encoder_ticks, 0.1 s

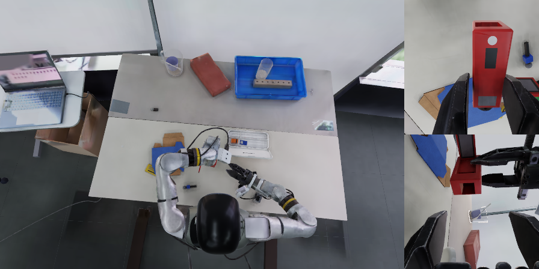R joints -6 -75 37 -20 -35 -29 -24, 224 -72 129, 51 86 -8, 21 -3 98, 57. L joints -108 29 -89 -1 -30 65 -76, 253 27 132, -10 9 -99, -97 20 11, 26. Camera 43 50 1084, 32 0 -95, 3 -100 1
1981,1196,2470,1824,1645,1724,1773,57,823,2380,1038,2035,1704,2790,1186,26

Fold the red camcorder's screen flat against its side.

1972,1247,2488,1843,1586,1731,1752,58,823,2380,1038,2035,1704,2790,1186,0
